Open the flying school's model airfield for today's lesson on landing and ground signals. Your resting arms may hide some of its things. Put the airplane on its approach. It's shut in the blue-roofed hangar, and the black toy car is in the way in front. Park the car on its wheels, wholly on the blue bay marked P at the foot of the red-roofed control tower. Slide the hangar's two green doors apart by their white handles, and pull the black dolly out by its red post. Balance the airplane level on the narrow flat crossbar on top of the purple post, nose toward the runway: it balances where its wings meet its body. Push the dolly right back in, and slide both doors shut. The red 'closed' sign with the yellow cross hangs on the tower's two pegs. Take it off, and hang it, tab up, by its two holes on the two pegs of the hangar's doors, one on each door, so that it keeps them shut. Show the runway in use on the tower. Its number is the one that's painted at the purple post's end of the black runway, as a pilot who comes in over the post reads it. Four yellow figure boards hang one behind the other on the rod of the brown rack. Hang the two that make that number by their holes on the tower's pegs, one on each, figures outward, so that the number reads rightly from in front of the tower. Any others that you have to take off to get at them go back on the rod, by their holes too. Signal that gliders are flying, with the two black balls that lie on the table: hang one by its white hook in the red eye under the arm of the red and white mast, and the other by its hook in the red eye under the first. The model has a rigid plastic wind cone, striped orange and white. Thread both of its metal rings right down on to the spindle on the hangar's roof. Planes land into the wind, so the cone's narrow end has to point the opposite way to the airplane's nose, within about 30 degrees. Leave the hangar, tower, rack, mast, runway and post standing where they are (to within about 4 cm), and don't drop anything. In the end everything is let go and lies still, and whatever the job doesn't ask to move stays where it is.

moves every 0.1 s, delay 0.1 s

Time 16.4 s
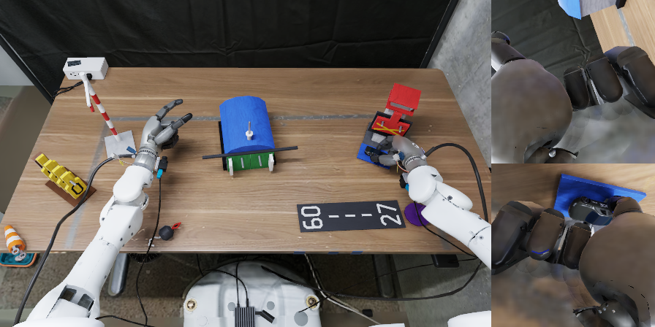C557 R605712395476595521434501425026e624632265 L459676406591495541465541584095e421653265

R502499500500500500518 L510463480508510523500
R502499500500500500515 L512455477509512526495
R503497502 L512453476509512528495
R504497502 L512453476510513528500
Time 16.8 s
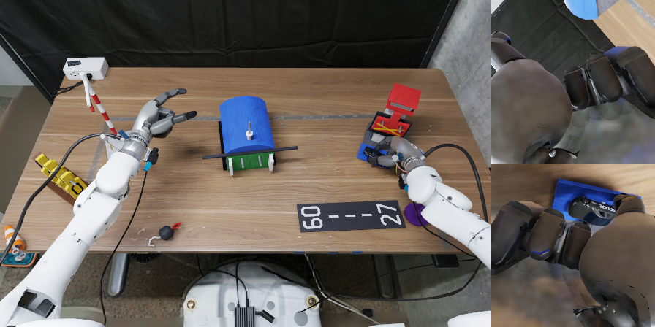C557 R604713394476595521435500424038e624632265 L464662398593522528467521592092e408644261

R503498502 L512455477510513528500
R510496497 L513464477510512528500
R516494493 L513469477511512527500
R521491488 L514482477510513528494
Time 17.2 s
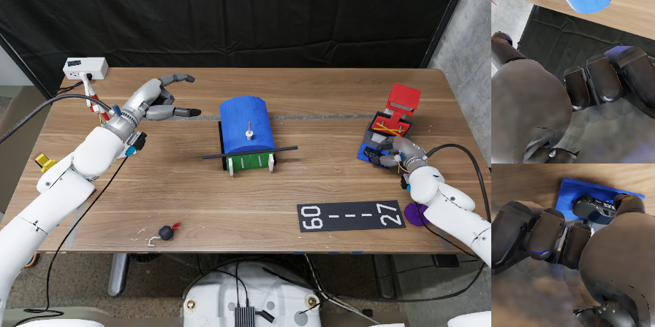C557 R606712394476595521435500424039e625631264 L469647389582555518480498598091e395628260

R520489485 L513492477510513529494
R516484482 L513506478510513528500
R511480479501499499500 L514518477509513527500
R494483482501494496500 L515535476509512526500e501501501
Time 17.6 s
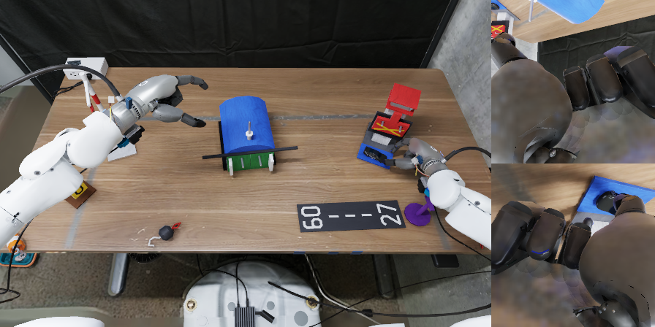C557 R614706388476595522434501425039e630624259 L475646380556581514502481598084e390617261

R481490485501491494500e504491487 L515544477509512526500e504511500
R461494487502485492506e501500489 L516556475507512525494
R450496486503482490506 L517561474508513526494
R439496486503479488507 L518560474508513526500
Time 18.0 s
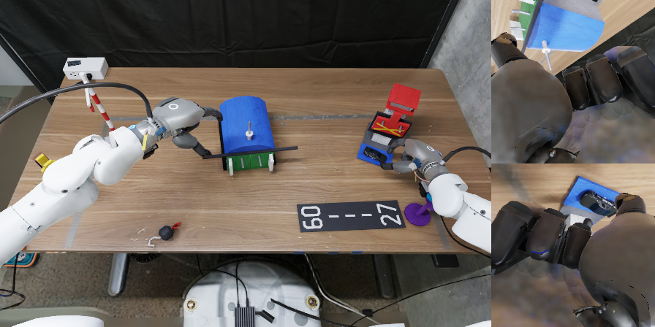C557 R605702383483596522447510416042e632619255 L479665372523595519527475593079e391620262

R435495486503477486505 L519559474508513525500
R434493486503477486507e498505501 L517550478506511521500
R435492487504477487505e496510501 L514542480505509517500
R435492488504478488506 L510527487504506511500
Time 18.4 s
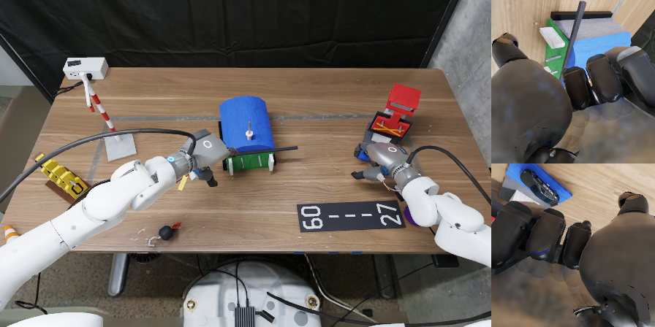C557 R578700376498597524484523404051e632619257 L485689363490595529551479583078e395627264

R434492488503477487505 L508519490502504507500
R432490489504476487507 L504509496501502504500
R432489489505477487505e490518513 L503503498
R434489489504477488507e488521514
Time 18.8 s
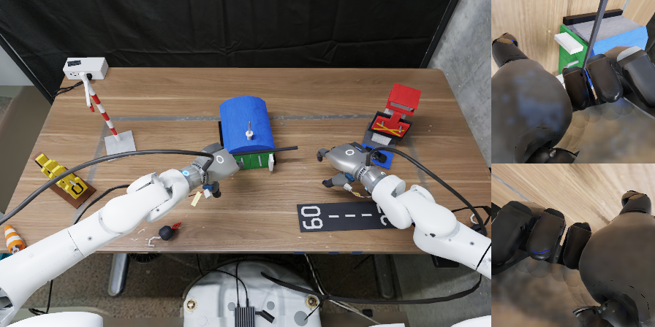C557 R556698370508595529517527405058e630623260 L487694361485594531555482581078e397630264

R435489489504478489505
R447489494504482490505
R454490494503484492500
R468492497502489494500
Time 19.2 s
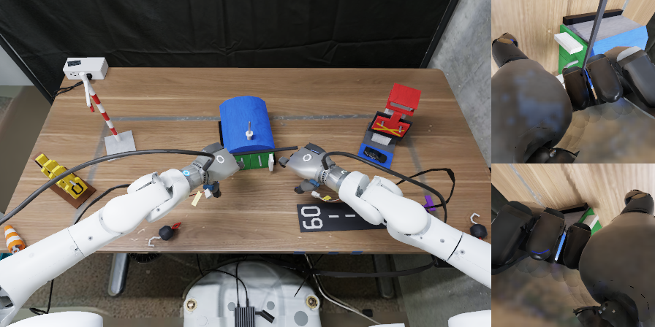C557 R532696364514592537549525417065e625631266 L487694361485594531555482581078e397630264

R478493499502493496500
R489496500502497499500
R495497500
R498499500
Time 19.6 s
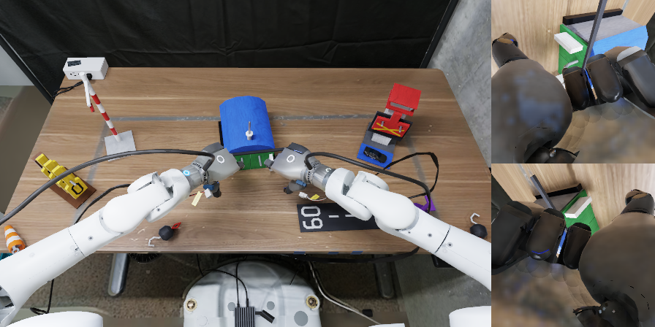C557 R526694364515591539555525420065e623633269 L487694361485594531555482581078e397630264

R499499500
hold
R498504507 L499505507
R497509515 L498510514
R497513521 L497513518
